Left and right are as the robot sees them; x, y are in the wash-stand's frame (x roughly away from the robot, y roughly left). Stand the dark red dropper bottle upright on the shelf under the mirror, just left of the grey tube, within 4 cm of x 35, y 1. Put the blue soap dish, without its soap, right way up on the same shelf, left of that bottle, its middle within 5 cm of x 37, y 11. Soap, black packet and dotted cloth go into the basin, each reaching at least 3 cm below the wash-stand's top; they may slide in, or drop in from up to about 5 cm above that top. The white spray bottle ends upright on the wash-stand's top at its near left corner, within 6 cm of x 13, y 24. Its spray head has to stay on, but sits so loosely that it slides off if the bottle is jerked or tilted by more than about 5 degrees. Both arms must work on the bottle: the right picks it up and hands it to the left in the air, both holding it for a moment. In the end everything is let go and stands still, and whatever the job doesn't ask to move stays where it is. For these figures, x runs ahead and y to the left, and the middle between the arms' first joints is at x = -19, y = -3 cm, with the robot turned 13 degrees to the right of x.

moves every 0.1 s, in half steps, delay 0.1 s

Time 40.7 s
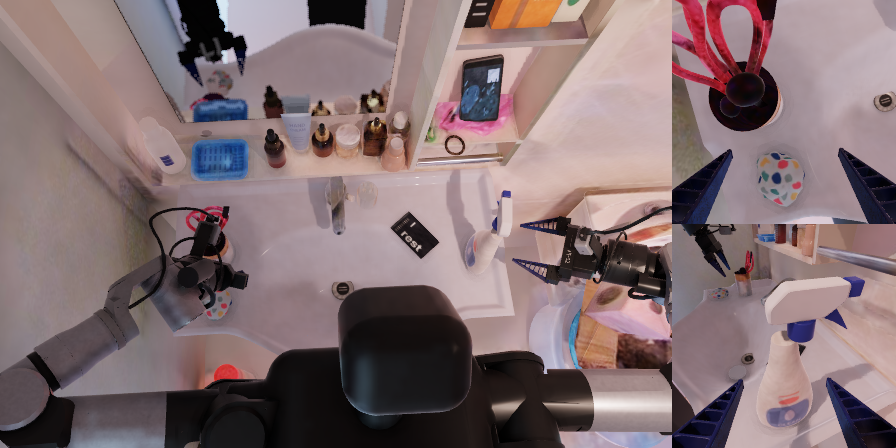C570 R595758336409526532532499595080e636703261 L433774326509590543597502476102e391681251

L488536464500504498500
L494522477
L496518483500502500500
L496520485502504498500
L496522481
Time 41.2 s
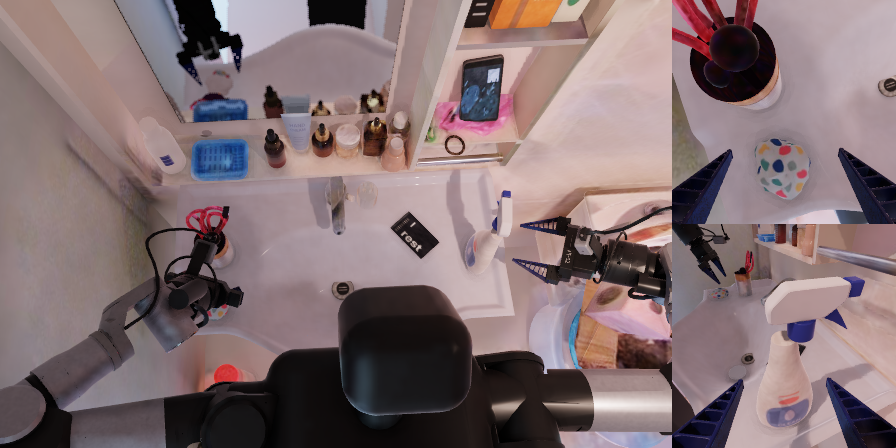C570 R595758336409526532532499595080e636703261 L430781320511589544596501473102e391683245

L494516485
L493514489500502500500
L495512489
L495512491
L497510494
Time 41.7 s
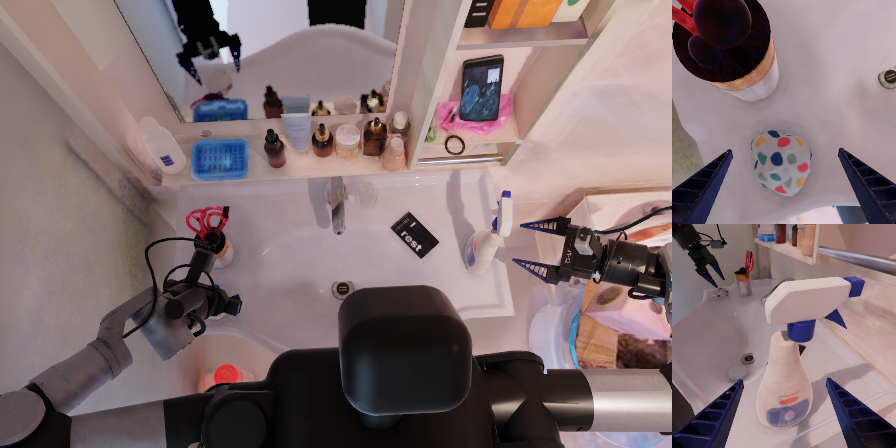C570 R595758336409526532532499595080e636703261 L429785317513589544596501471102e391684243

L497510492
L497510494500500500500
L498506496
L498502496
hold
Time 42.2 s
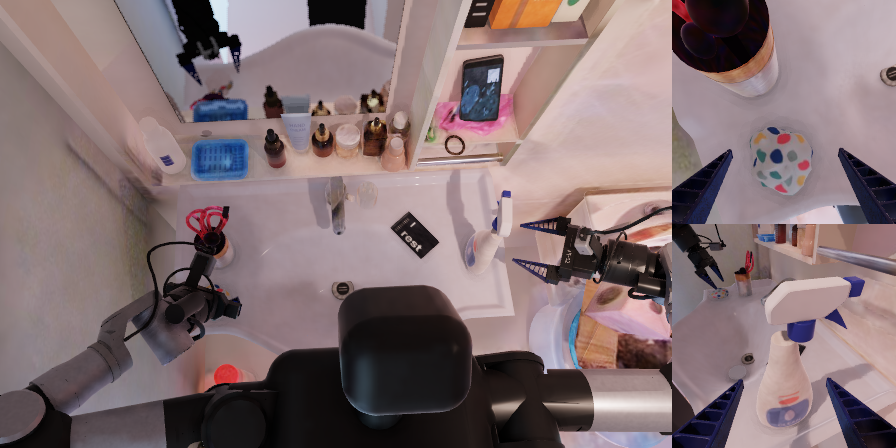C570 R595758336409526532532499595080e636703261 L429786316513589544596501470102e391684243

hold
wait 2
R490502503500498500500 L498510496500502498500
R477506506 L495518493
R471508507500496502500 L489522493502502500500
R471508505 L491522493
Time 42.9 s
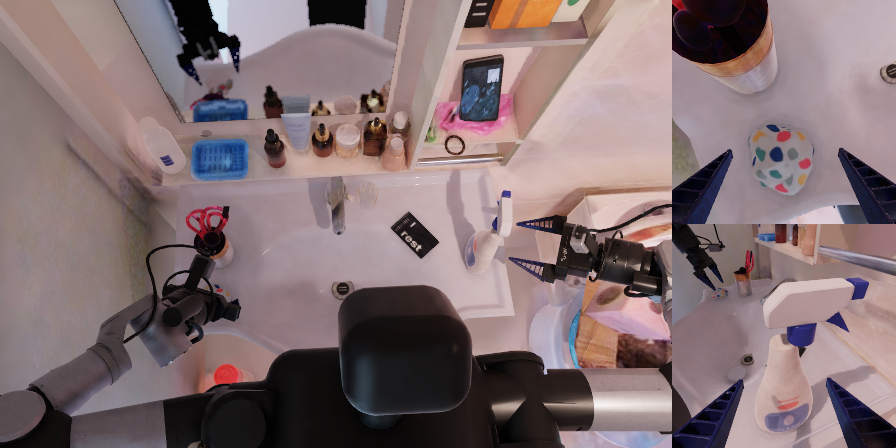C570 R593758337409526531532499595080e636704262 L429788315514588545595500469102e391684242

R471506507500496502500 L493524491
R469506507500494500500 L493522493500502500500
R471506507 L493520493
R473508507502490502500 L492524495
R475512507502484504500 L496528498
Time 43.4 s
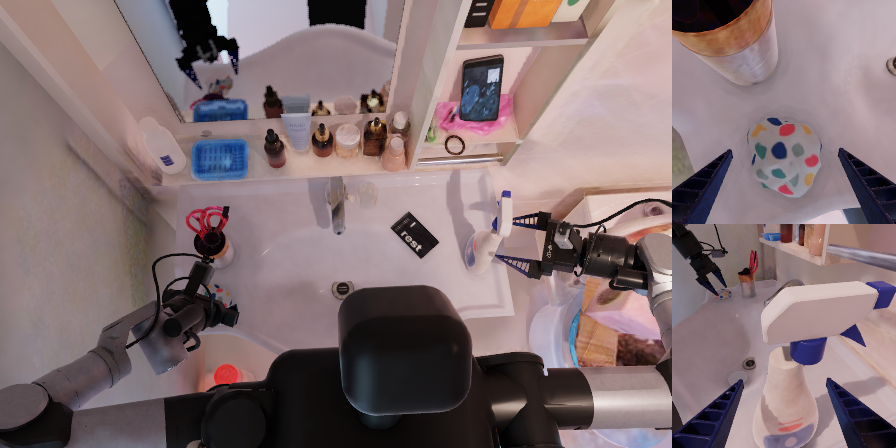C570 R586760339407526527527499596080e636707264 L427794313515588545595500468102e390684244

R483506512502488504500 L498522500
R485504508500494502474 L498516500
R483508504500496500474 L498514502
R490506501500498500481 L498510502500500498460
R496500502500500500494 L498504502500500498460
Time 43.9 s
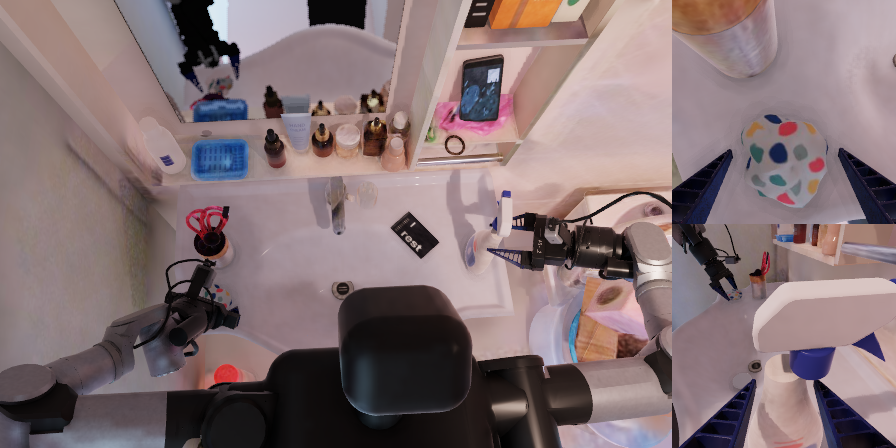C570 R582762340405524520520499598055e634713268 L427799313515588545595500468096e390684250

R498500500500500500493 L498500502502500500460
R498498500500500500495 L498500500500500502460
R500498500500500500493 L500500500500500500460
R500498500500500500495 L500500502500502500460
R500500500500500502492e501488506 L498500500500500500460
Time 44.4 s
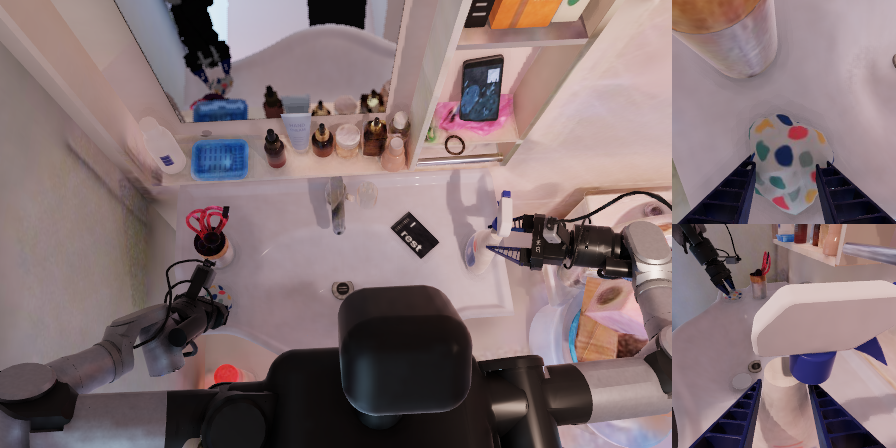C570 R581762341405524520520498598045e634713269 L427799313516588545595500467050e390684250

R500498500500500502493e501488506 L498500502500500500460
R502498500498500500460 L500500500500500500460
R500498500500500500460
R498494498500500500460 L504488500504502498490
R496490498500502500461 L510478501508504497490
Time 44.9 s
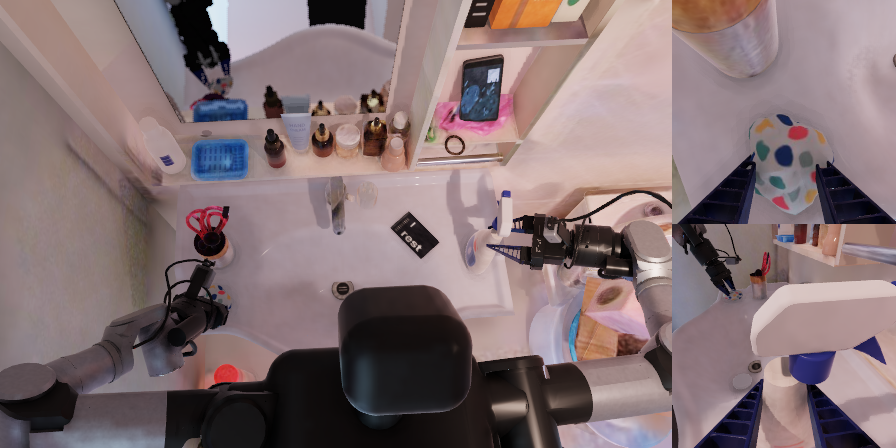C570 R581762341405524519520499598040e634711269 L427799313516588546594500467050e390685249

R496488498500502502461 L514472502511504495490
R486488497 L522478502515506494490
R478488498500502502490 L528482503519510490490
R472488497500504502490 L530486499517510488490
R480492496 L520490500513506493490
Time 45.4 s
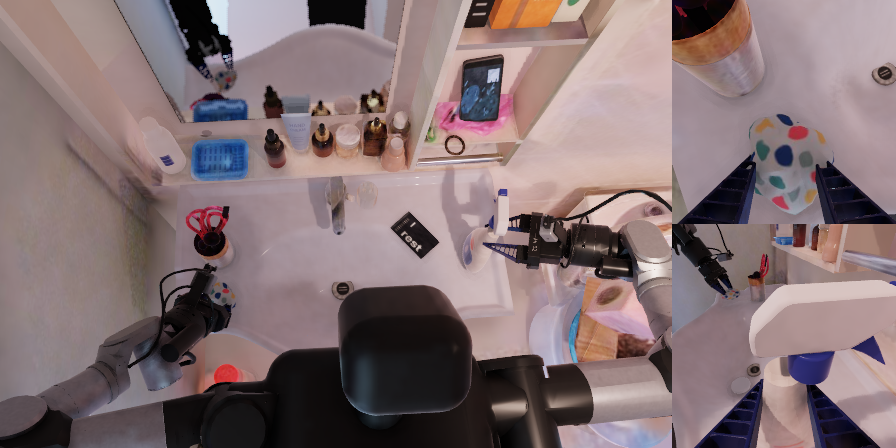C570 R578759341405524521522498598040e635708268 L431793314524580555592499461050e390687239

R479496494498502502490 L520494502513506493490
R474496497498504502490 L530496503515510490490
R470496495500504502490 L530498503515510490490
R472496495 L526498505515508492490
R473498493498504502490 L528498505513506493490
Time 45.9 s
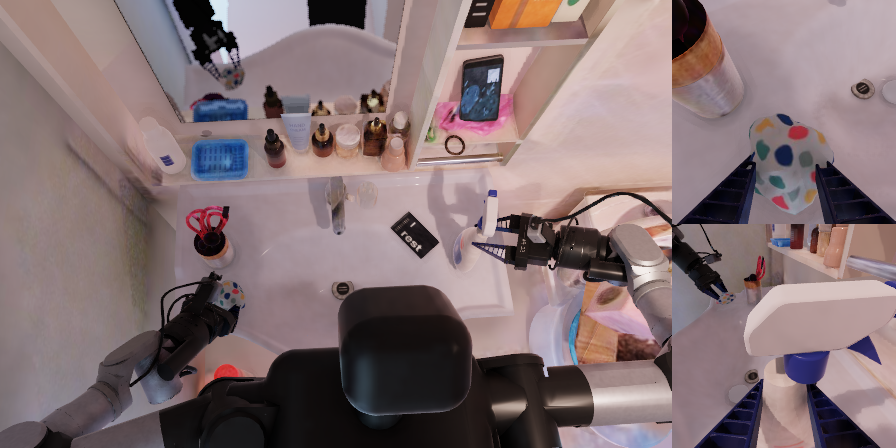C570 R572758341406525524524498597040e636705266 L438792314534570563589498454050e391694231

R470498495 L528502505509504495490
R469500493498504502490 L532502505509504495490
R468500495 L532502505509506495490
R468500495498504502490 L532504503507506495490
R470500495498506502490 L530504505509506495490
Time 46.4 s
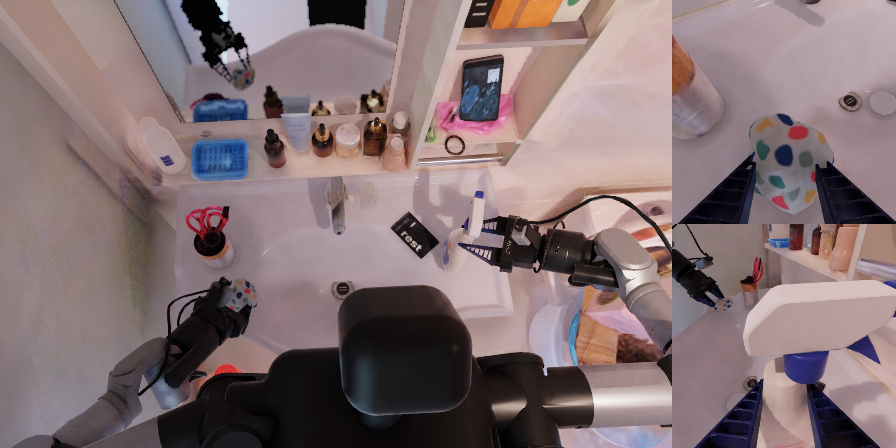C570 R565758340407525527528498596040e636703264 L445792315540563566586498450049e392702226

R471500493 L530502505509504495490
R473502493498504502490 L526502505507504495490
R472502495 L528504505
R471502493498504502490 L527506507
R468502495 L532504505502502500490
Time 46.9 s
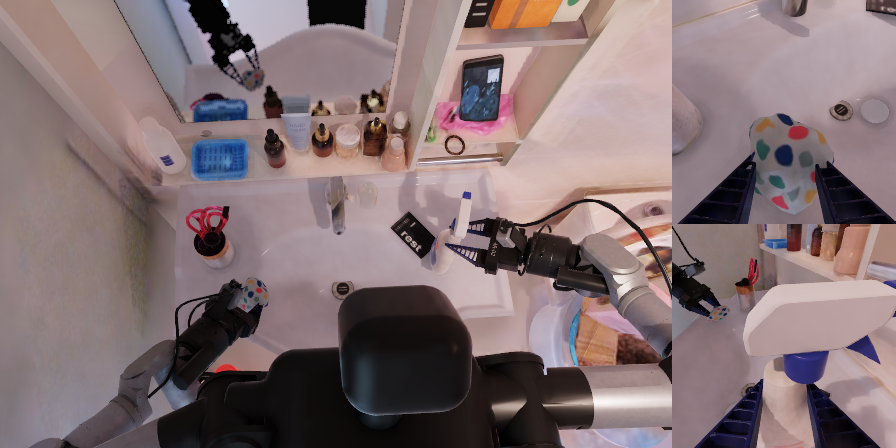C570 R558758340408525531531498595040e636702264 L451793316544559568585498447049e393709225

R469502493498504504490 L534504506
R468502495 L532504505
R468500495498504502490 L531502507500502500490
R468502495 L533504508
R469500493500504502490 L534504506502502500490e508536503
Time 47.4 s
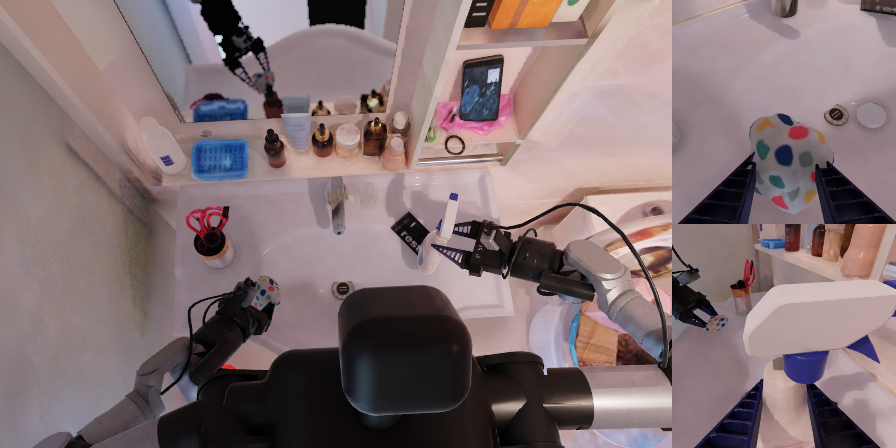C570 R550759340409525534535499594040e636703263 L458795318544559568584499446049e393716227

R468500495 L532500505502502500540
R467500492498504502490 L529498507502500498540
R466502494 L529496509504500498540
R464498494498502502490 L529498507502500498528
R468500495 L529498507502500498514
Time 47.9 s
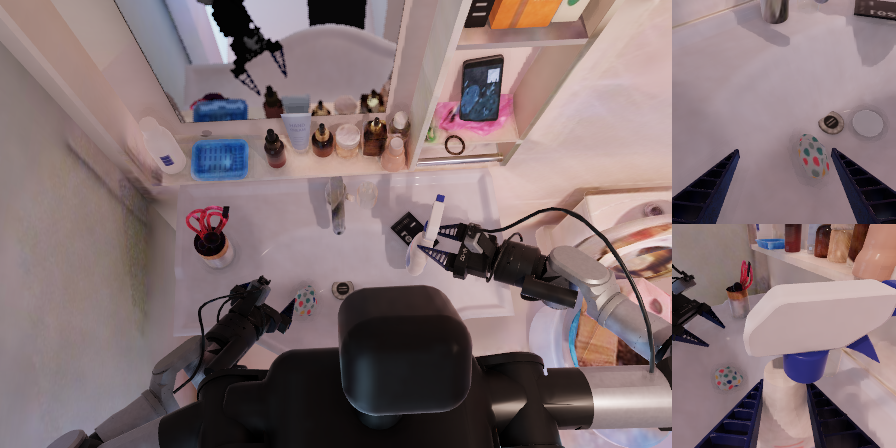C570 R543759340411525538539499592040e636705263 L465796320544558569584500446093e396724227

R467500492500502502490 L525490507511500493506
R466500494 L523482507517500488500
R465498492500502502490 L513486505520500486500
R466498494498504502490 L510484505520498486500
R467500492 L508484501517496488500
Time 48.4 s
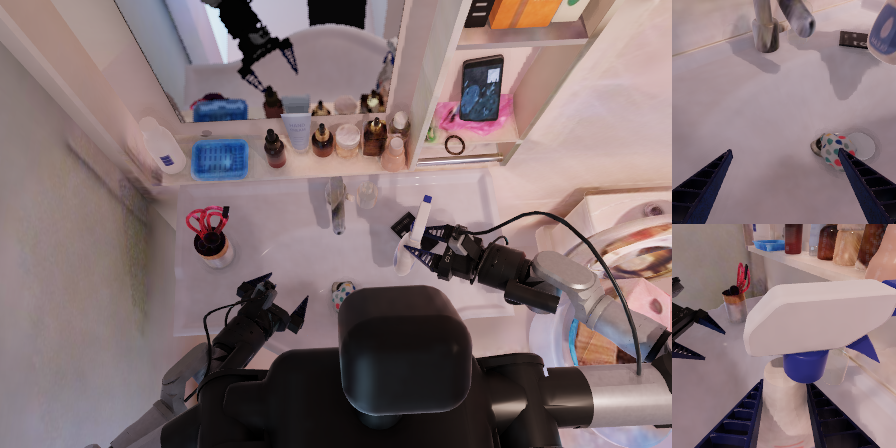C570 R536759339412524541542499591040e636708264 L471792321548544575584500446102e401731221

R465500492500502500490 L508480501517496490500
R469500493 L506482503515498492500
R469498491498502502490 L506484503513496491500
R468500495 L508482501513496493500
R465500492500502502490 L510480499513496493500
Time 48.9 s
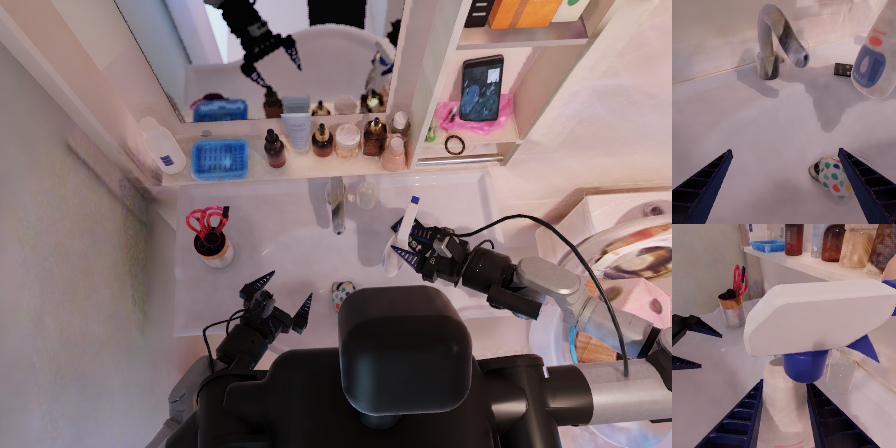C570 R529759339414524544545499589040e635711267 L474787322550529582586499448102e410736211

R465498492 L510480501513496493500
R465500490498502500490 L508480501513496493500
R471500491 L506484501509496495500
R471498489 L506484499506496497500
R469500493500502500490 L508478499504496498500
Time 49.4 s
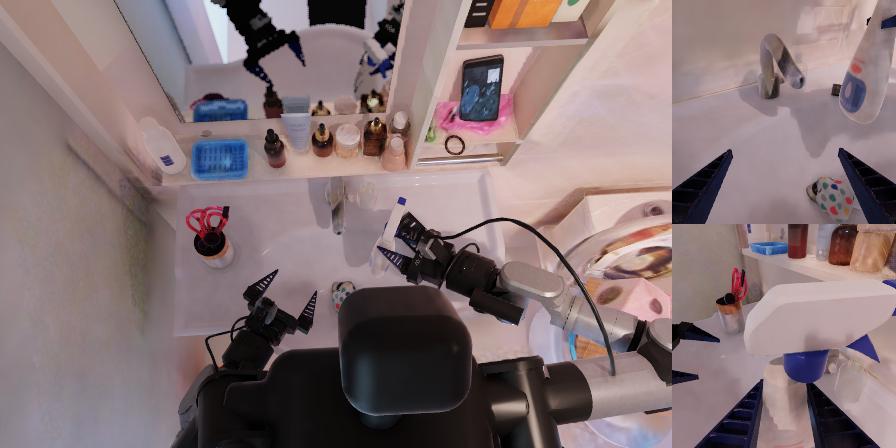C570 R522759339415524547548499588040e633715271 L476782322548518586587499451102e418739206

R467498492 L510474497504496498500
R465498488498500500490 L510474497
R467500490498502500490 L511478495504498498500
R465500490 L511476495504496498500
R465500490498502500490 L511476495504496496500
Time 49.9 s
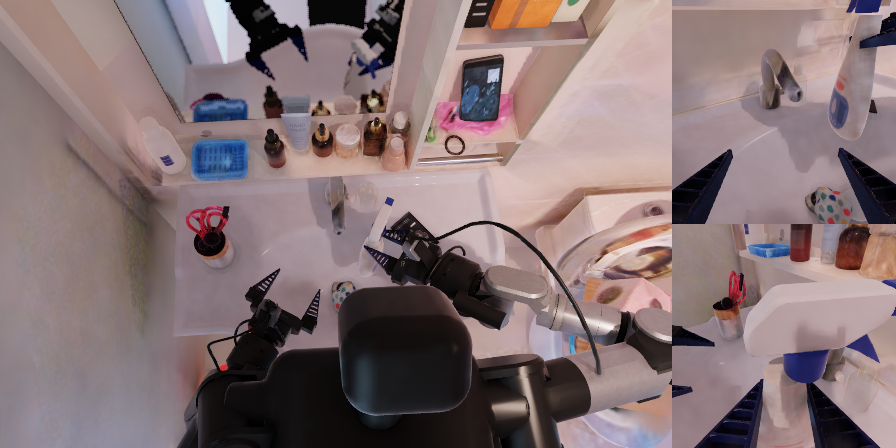C570 R515758339417524550551499586040e631719276 L478777321546515588589500454102e422739202

R467500490 L510476497
R467498488498500500490 L512478499502498498500
R467498490500500500490 L514478502
R467498488500502500490 L516478504502496500500
R467498488 L515478506
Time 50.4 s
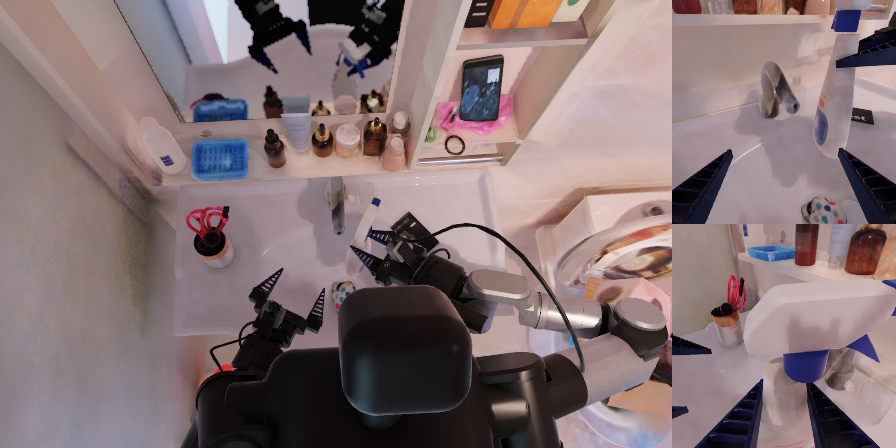C570 R508758339419524553555499584040e627725281 L481772321543513589590500456102e425739200

R467496488500500500490 L515484510
R467496490 L514488518
R465498488498500500490 L514490520500498500500
R467498488 L516490520
R467496486498500498490 L516494522
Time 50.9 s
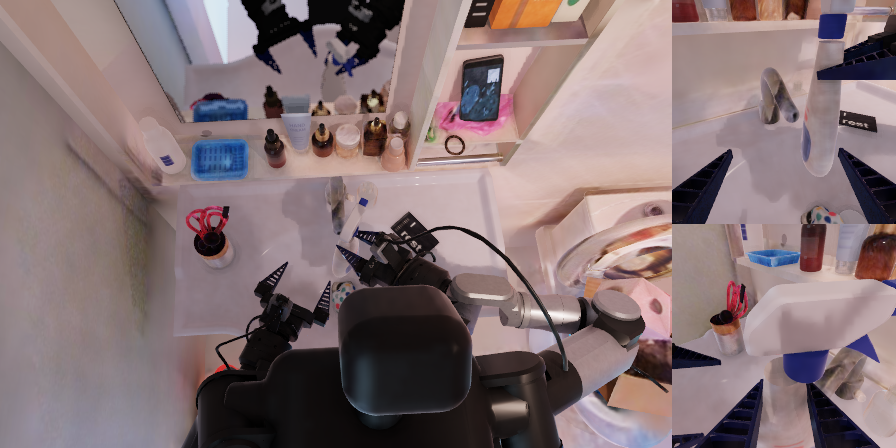C570 R500756338420524556557500582040e621732286 L484769324541513590591500458102e427743202

R469494489 L514496522
R469494487500500500490 L512500521
R473496489 L510500519
R475498489 L510500517
R479498490500498498490 L510502515
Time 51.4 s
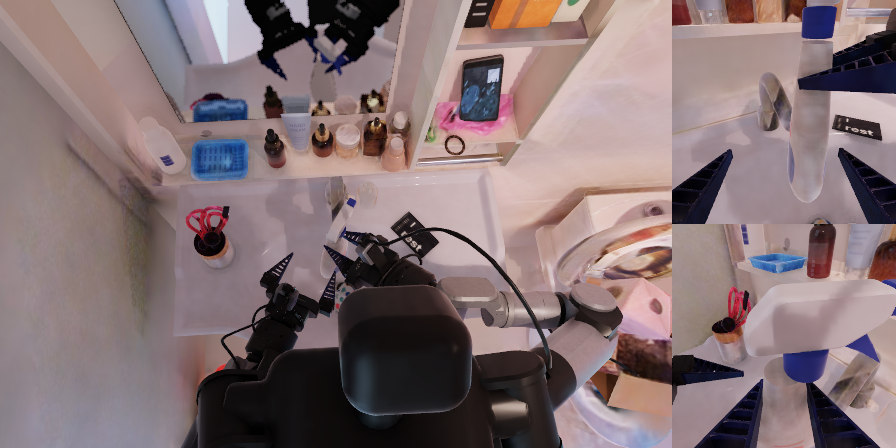C570 R494754338422523558560501580040e614737290 L486769329541513590591500458102e427748207

R481500490 L509502513
R481500490500500498490 L507500511
R481498490 L507500511
R483498488 L507500511e511512507
R485500488 L507502509e511512505
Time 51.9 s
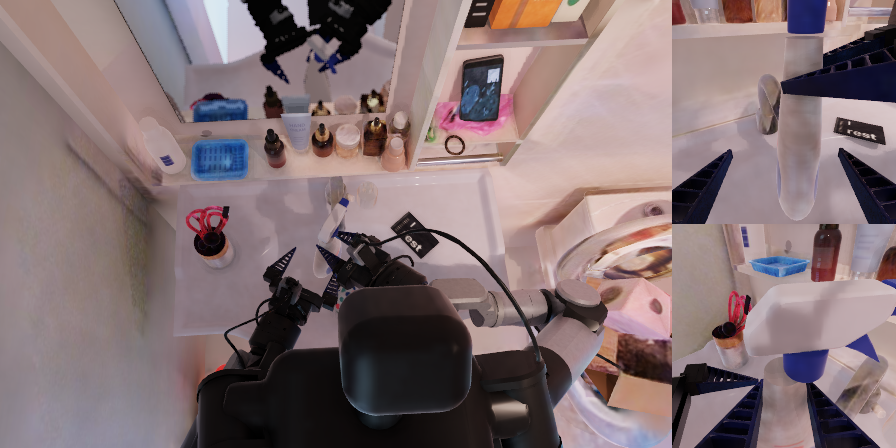C570 R490753338423523560561501579040e609740293 L488769332542513590591500458102e428751210

R485502488 L503500510
R487502491 L503500508
R489502493500498496490 L503500506
R489504491 L505502507
R487502489 L505502507
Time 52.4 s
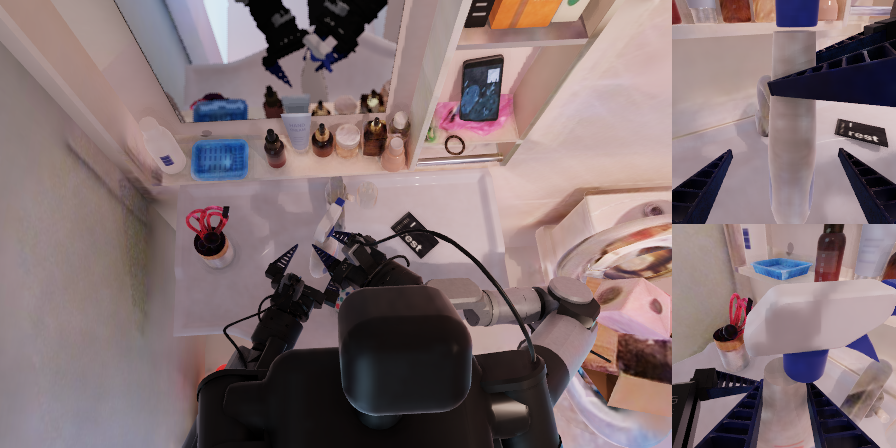C570 R488752337424524560562500579040e607742295 L489769334541513590591501458102e429753212

R491504491 L505500507500500498474
R493504491 L503500506500500498474
R493504491 L505500507500500500484
R493504491500498498490 L505502507
R493504491 L505500507
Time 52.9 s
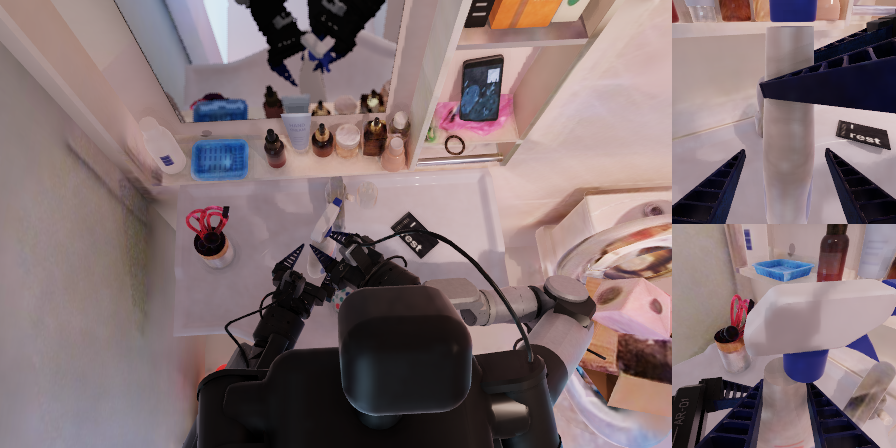C570 R487752337424524560562500579040e605742295 L490770336541513590591500458077e430754213

R493504491 L503502506
R493506491 L505500507
R493504491 L506502505
R495504491 L504500502
R495504491
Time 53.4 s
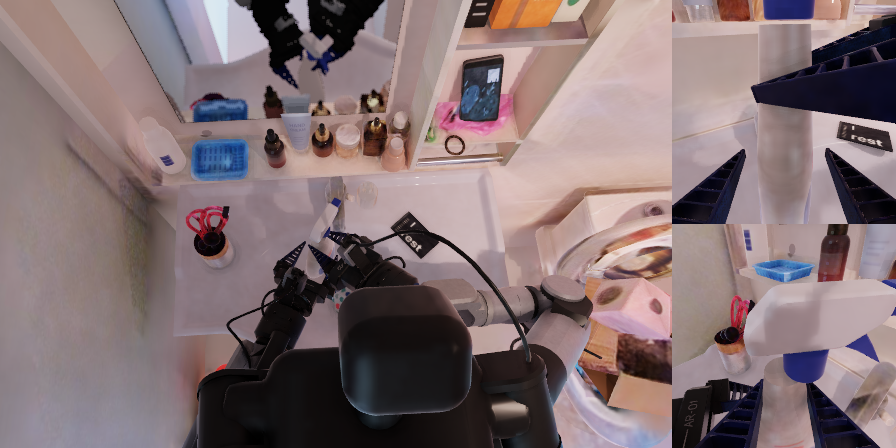C570 R487752337424524560562501578040e604743296 L490770337541513590591500458077e430756215

R495504491
R497504492
R499504494
R498502496
R498500496
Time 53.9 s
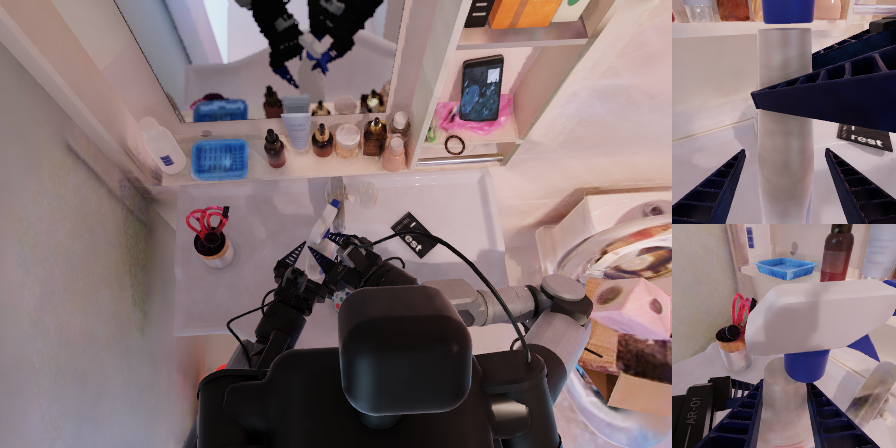C570 R486752336424524560561500579040e604743296 L490770337541513590591500458077e430756215

hold
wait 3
L500500500500500500479
L500498500500500500479
L500498500500500500482
L500498500500500500493
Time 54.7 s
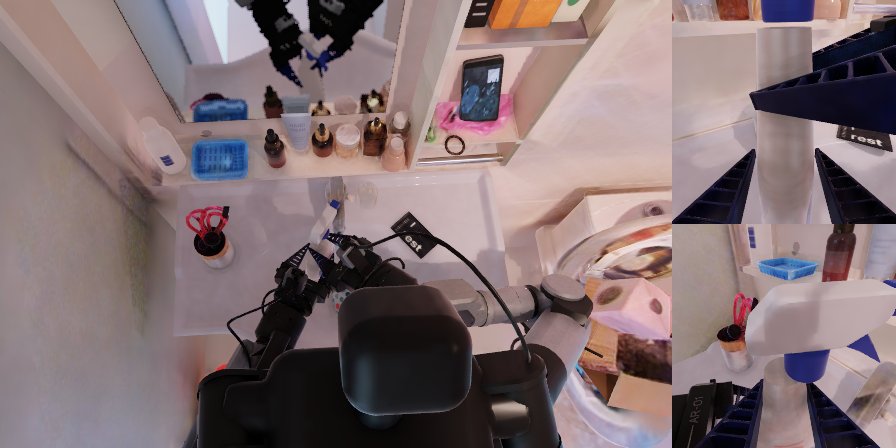C570 R486752336423524559561500579040e604743296 L490770337541513590591500458056e430756215

L500496500502500500493
L500496500502500500495
L500498500500500500492
L500500500500500500494
L500500500500500500460
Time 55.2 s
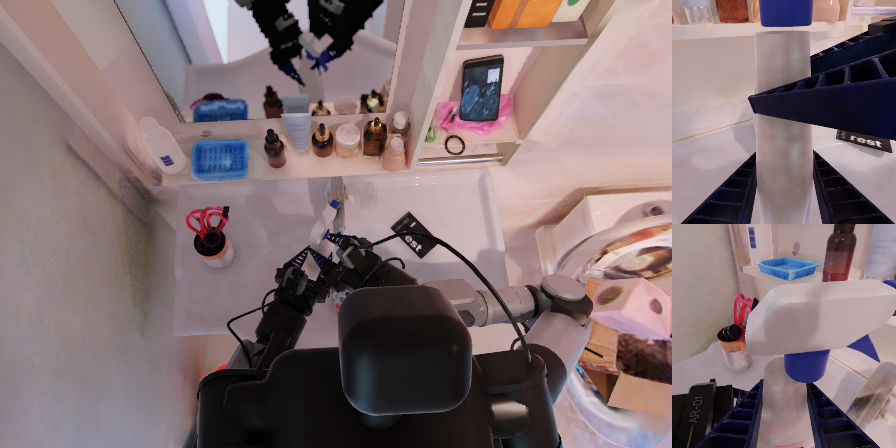C570 R486752336423524559561500579040e604743296 L491769337541512590591500458046e430756215

L500500500500500500460
L500500500500500500460
L500500500500500500460
L500500500500500500460
L500500500500500500460
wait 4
R500500500500500500529
R502500500500500500529
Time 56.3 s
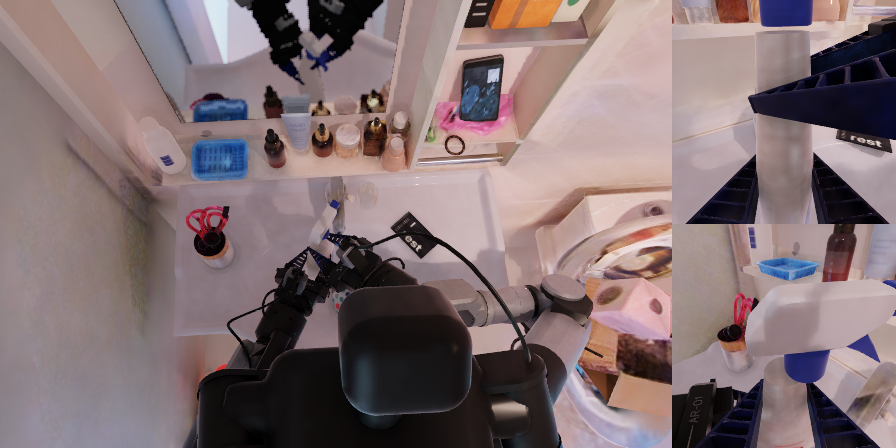C570 R486752336423524559561500579041e604743296 L491769337541513590591500458041e430756215

R502500500500500500525
R502504502498502500506 L500494500
L500494500
L502494502
L500494502
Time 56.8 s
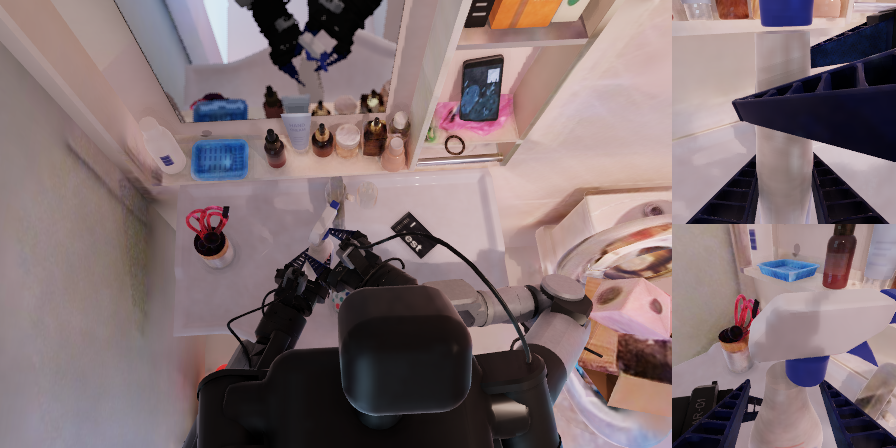C570 R486752336423524559561500579067e604743296 L490770337541513590591501458041e430756215

L500496500
hold
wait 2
L496500504
L493500505
L487500511
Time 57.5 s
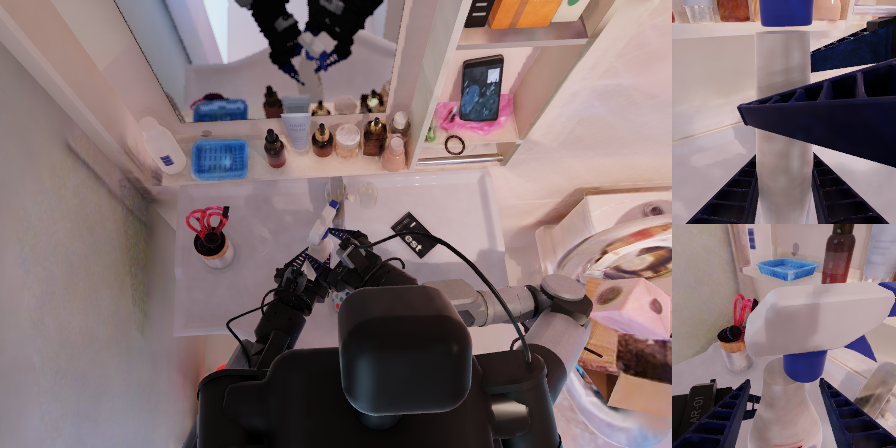C570 R486752336423524559561500579067e604743296 L490769337541513590591500458041e429756215

L482502514
L474504515
L470504513
L467504508
L467506505
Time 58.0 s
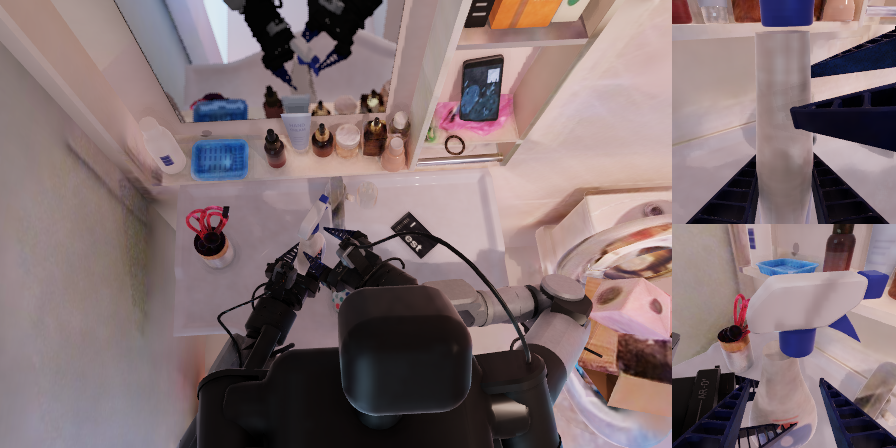C570 R486752336423524559561500579067e604743296 L485769340542512590591500458041e424754217

L454510495
L439514485
L432516479
L432516475
L433514473
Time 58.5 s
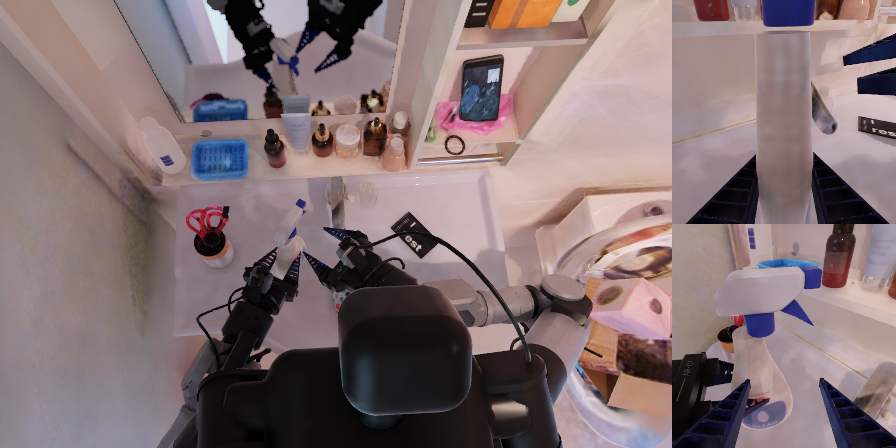C570 R486752336423524559561500579067e604743296 L472770337542512590591500458041e417746214

L435514471498496502490
L435512469
L435510469
L433506471
L433506471
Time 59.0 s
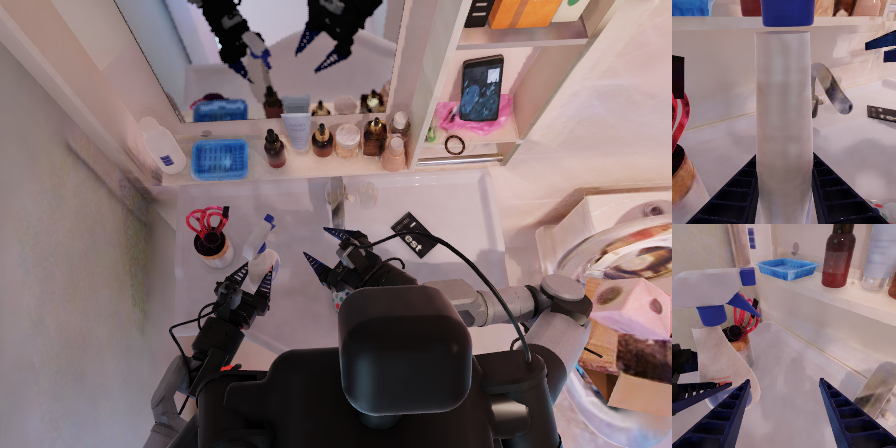C570 R486752336423524559561500579067e604743296 L456772330541512590591500459041e413734207

L431504468500498502490
L431502468
L431502468498496502490
L429500470
L431502470e486458497
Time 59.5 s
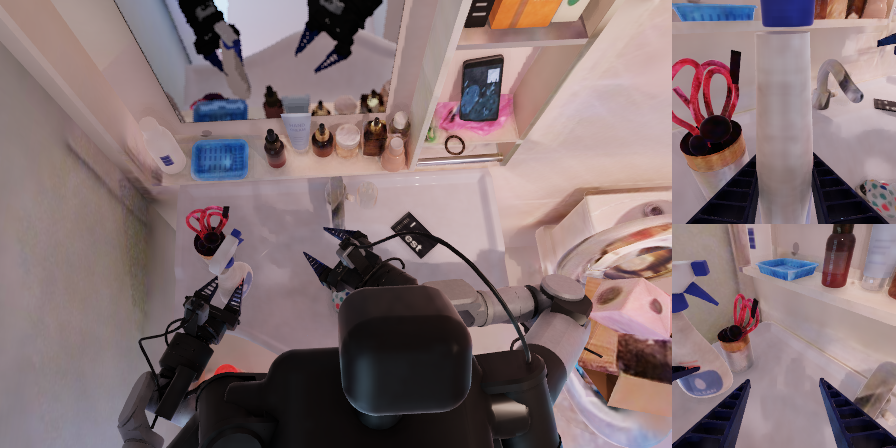C570 R486752336423524559561500579067e604743296 L441771322540512591591501460041e410723203

L435506473500496502490
L460508482
L471510489
L475510489
L473520491
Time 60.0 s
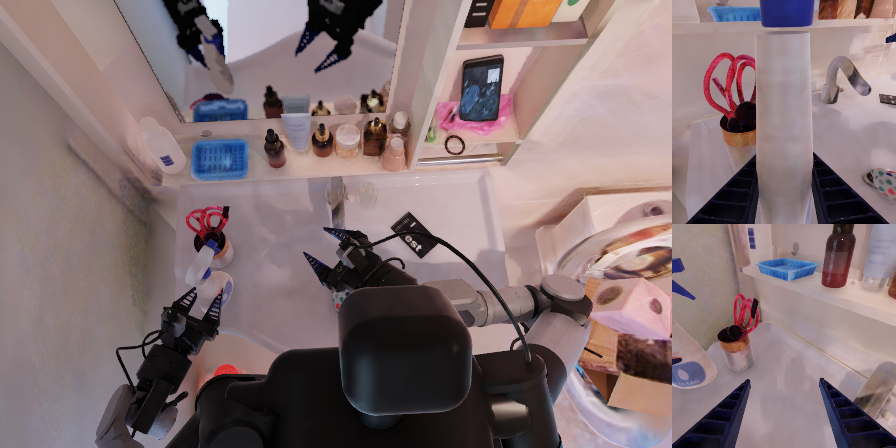C570 R486752336423524559561500579067e604743296 L430771317539511591592501461041e409718202

L477524491
L485526494
L490526497
L494516499
L496514500
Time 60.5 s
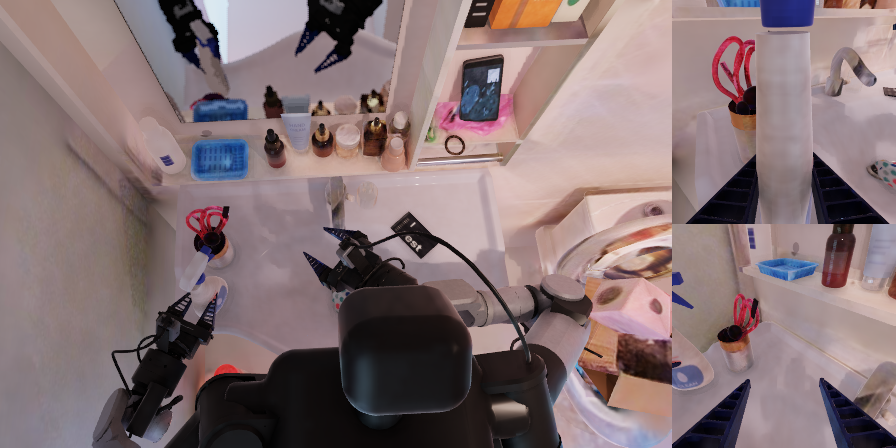C570 R486752336423524559561500579067e604743296 L427776316539512591592501461041e409720203

L496514500
L496516500
L496516500
L496516498
L496516498
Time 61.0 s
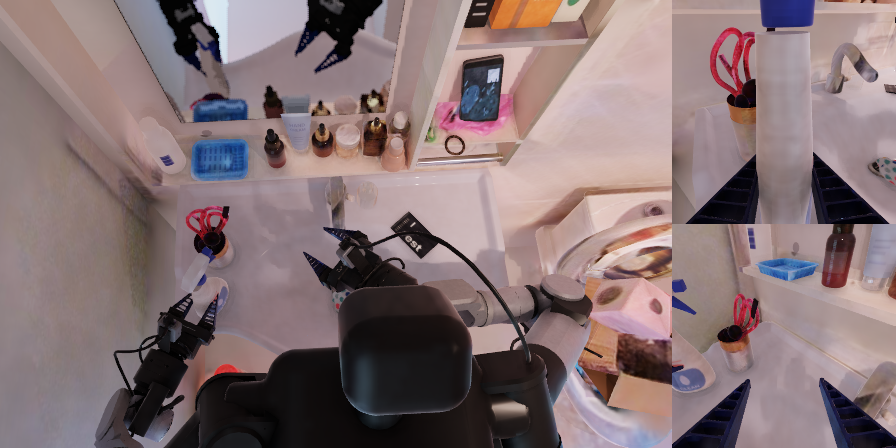C570 R486752336423524559561500579067e604743296 L427779316539512591592501461041e409722204

L496512500
L496512500
L496510498
L494510495e496492502
L494510495
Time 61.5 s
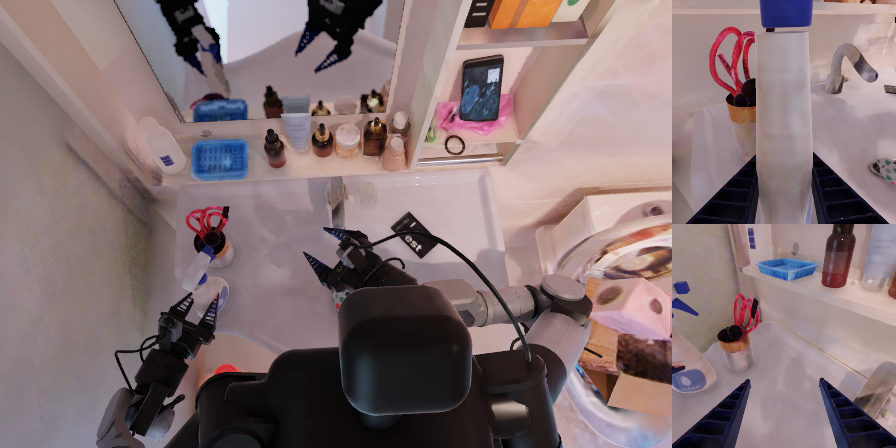C570 R486752336423524559561500579067e604743296 L427779316539511592592501461041e409723204

L494510495
L496510496
L496510498
L496508498
L496508496498498502540
L494508495498498502540
L496506496498498502540
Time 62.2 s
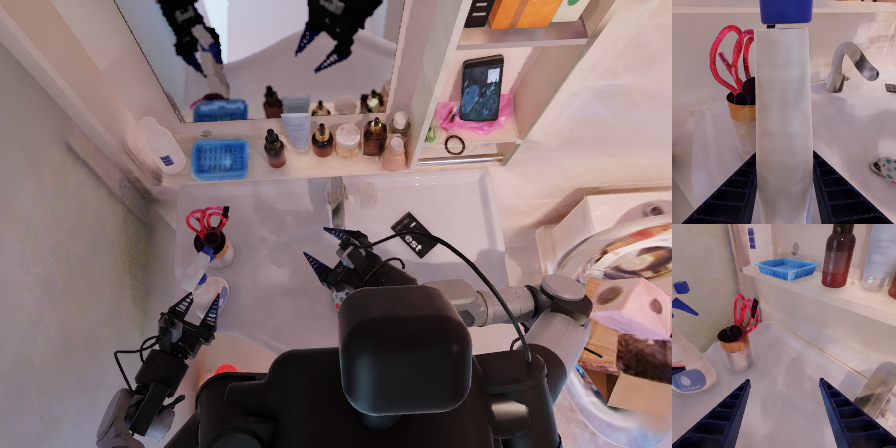C570 R486752336423524559561500579067e604743296 L427780316538512592592502461056e409722204

L500498500500500500529
L494480483500500500514
L486462466502500500506
L479452451
L476446445
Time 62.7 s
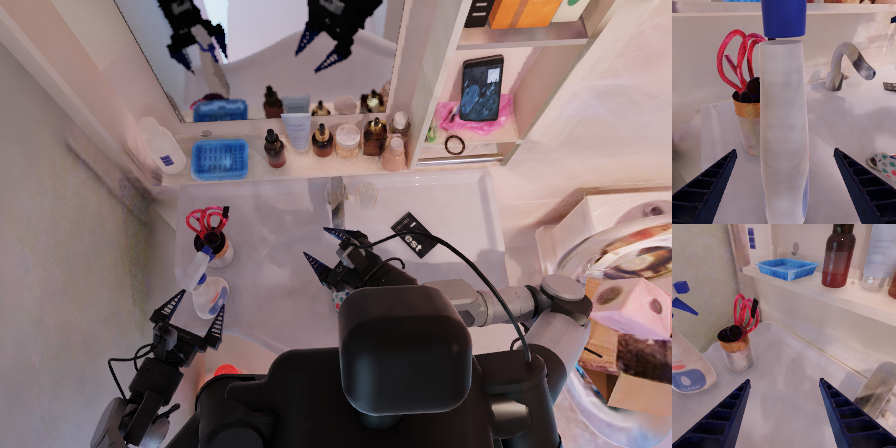C570 R486752336423524559561500579067e604743296 L424776310538512592592502462094e409717201

L479454453
L486466466
L494482485
L498492498
L500496502
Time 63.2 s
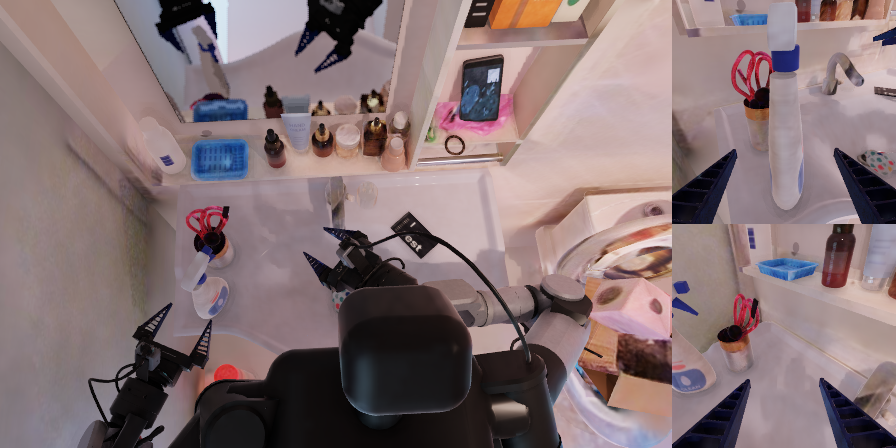C570 R486752336423524559561500579067e604743296 L421768302538513592592502462094e412707197

L500496502
L500496502
L500496502
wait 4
R510514505500500496500e510494497
R534550518495500489500e533478492
R573596536488502481500e558458480
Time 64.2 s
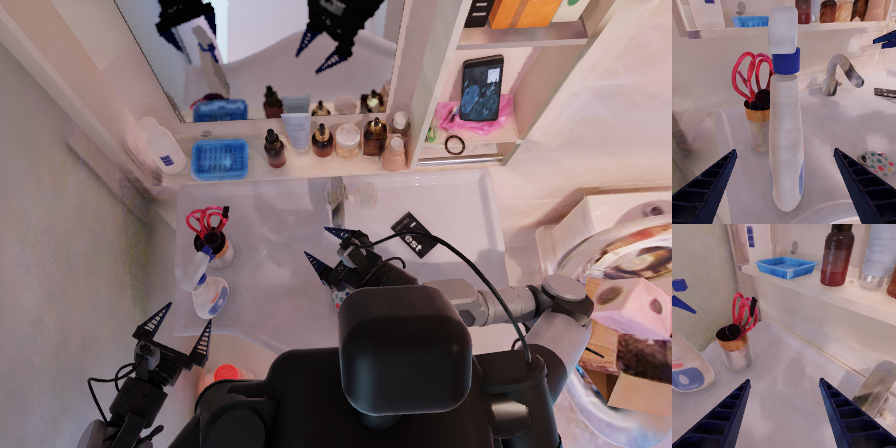C570 R488754337424526559561500579067e606741295 L421768302538512592592502462094e411707197

R615628551483508474500e576440470
R655638557479512472500e582422463
R683628554477516473500e579410456
R700604548477520475500e567406453
R689574537480520480500e553412457
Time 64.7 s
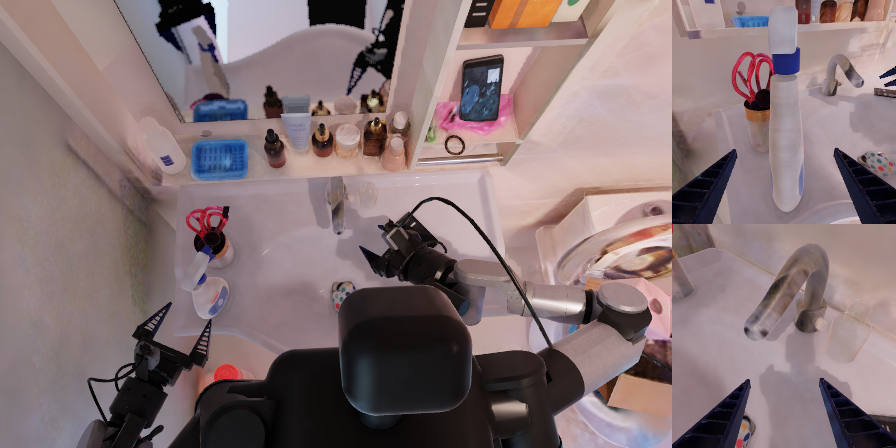C570 R523784349437551558568500574067e624724287 L421768302538512592592502462094e411707197

R656542529487518487500e536426466
R597520517495512491500e518454478
R540510504e507482491
R506502499
hold
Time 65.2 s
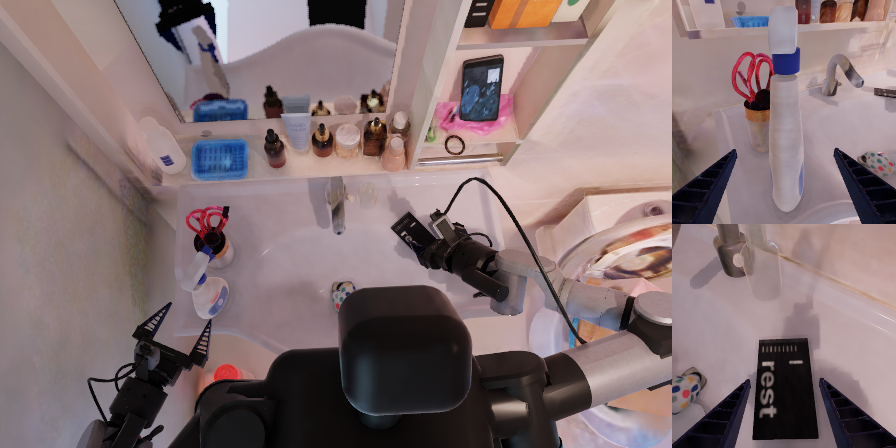C570 R549792354448561560575499566067e631711281 L421768302538512592592502462094e411707197

hold
hold
R500512498498498500521
R500524498496500498521
R500528502496500496512
R495522506
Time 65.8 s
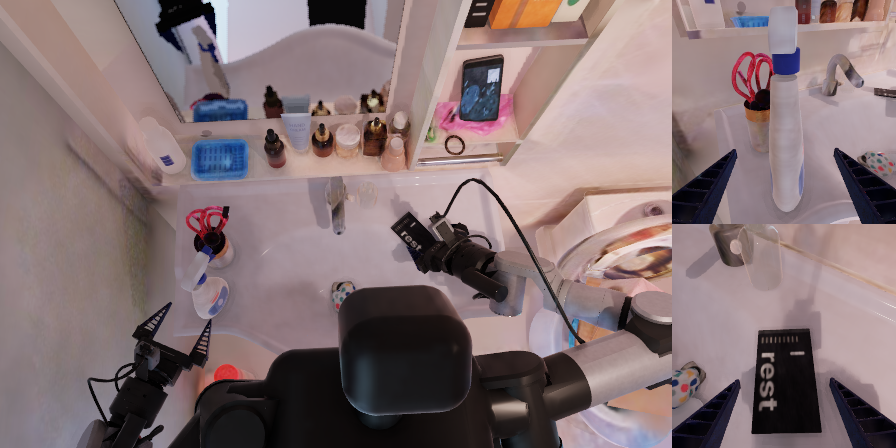C570 R550796353449563558575500566087e630712281 L421768302538512592592502462094e411707197

R499522506
R500518504
R500518500
R498508502498500500460
R500504500498502500460
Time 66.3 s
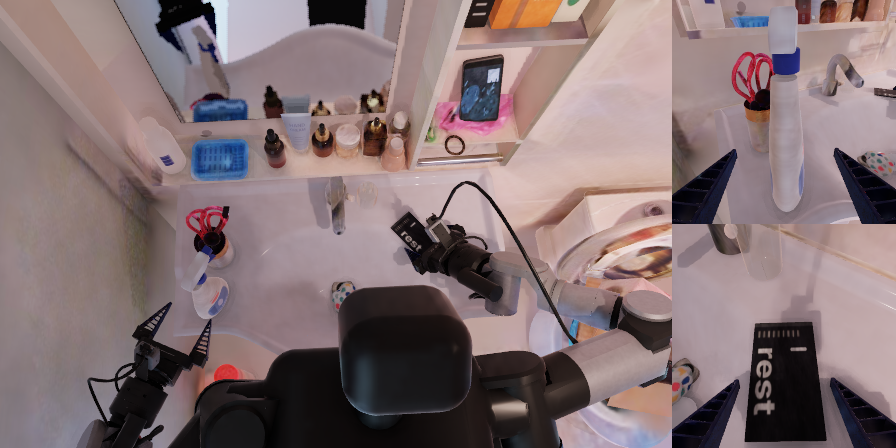C570 R550801354450564558575499566081e629716282 L421768302538512592592502462094e411707197

R500502498498502500460
R500504498500500500460
R500504498500500500460
R500504498498500500460
R497492494
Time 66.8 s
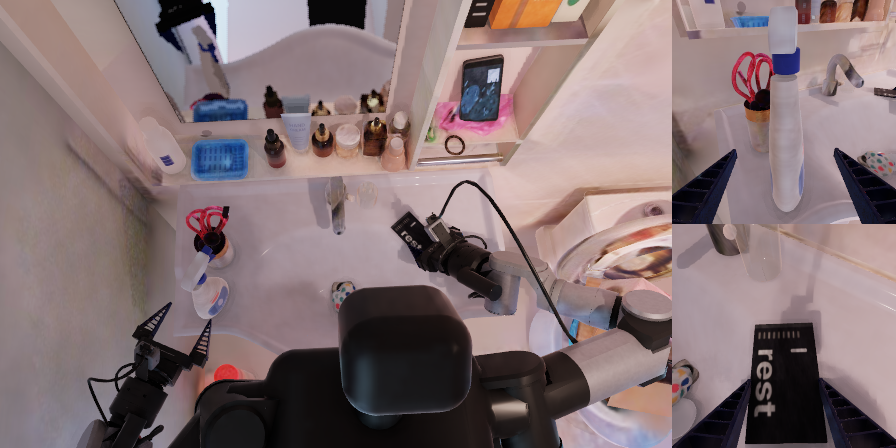C570 R549801354450564558575499566065e629716282 L421768302538512592592502462094e411707197

R491482489
R483478488500498500490
R477476491504496500490
R475480489504496500490
R473484487502496500490
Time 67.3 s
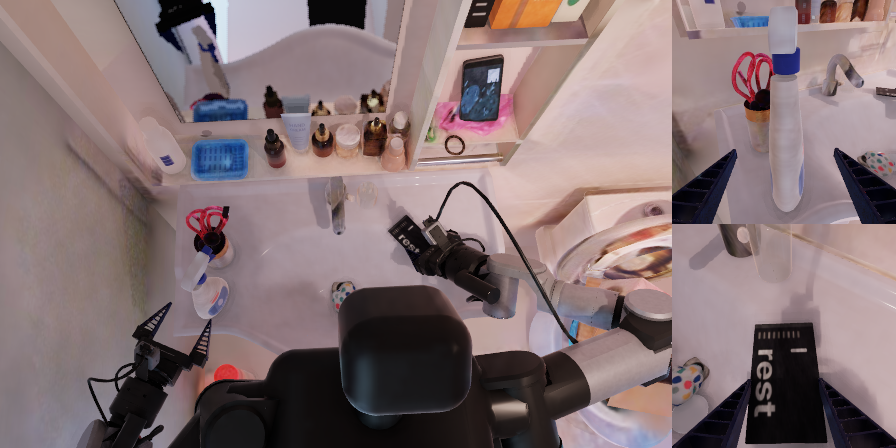C570 R547798350450564557575499567065e629714282 L421768302538512592592502462094e411707197

R474490483
R474490483500496500490
R474490483
R473490485500496500490
R471490485500494500490
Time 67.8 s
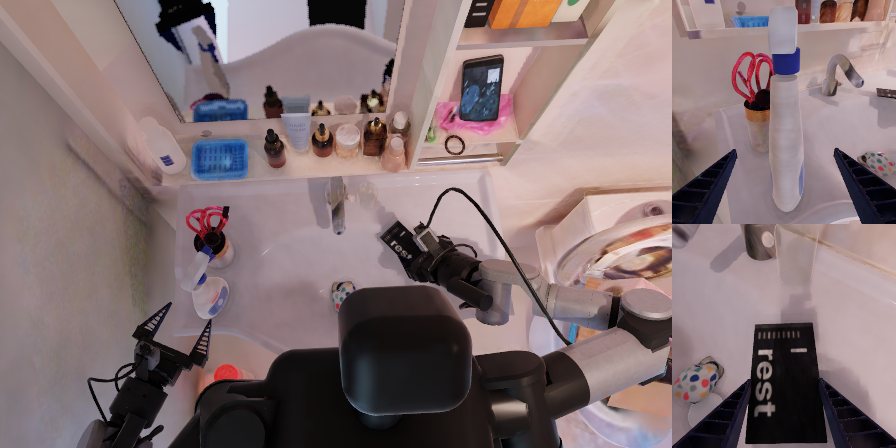C570 R542797346449565556573499568065e629716283 L421768302538512592592502462094e411707197

R471492485
R471492485500496498490
R471492485
R471492487
R471492485500496500490
